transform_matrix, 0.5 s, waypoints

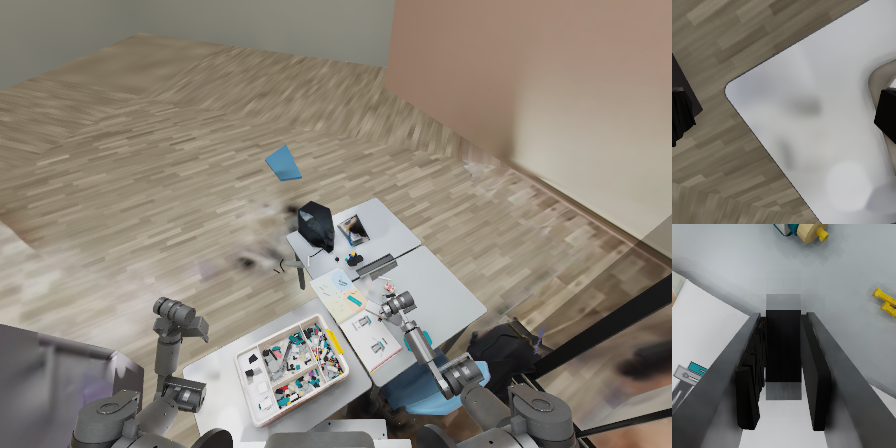R 585 -254 58, 36 -9 -93, -46 -89 -9, 16. L 419 539 212, 1 0 -100, 2 -100 0, 96. Camera -51 -19 1431, 66 -1 -75, -1 -100 1
right matrix: 0.813 -0.457 0.362 0.585 -0.456 -0.885 -0.092 -0.254 0.362 -0.090 -0.928 0.058; gripper: 0.016
left matrix: 1.000 0.022 0.011 0.419 0.022 -1.000 0.005 0.539 0.011 -0.004 -1.000 0.212; gripper: 0.096

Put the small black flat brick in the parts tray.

right matrix: 0.656 -0.735 0.175 0.535 -0.754 -0.650 0.097 -0.018 0.042 -0.196 -0.980 0.116; gripper: 0.013
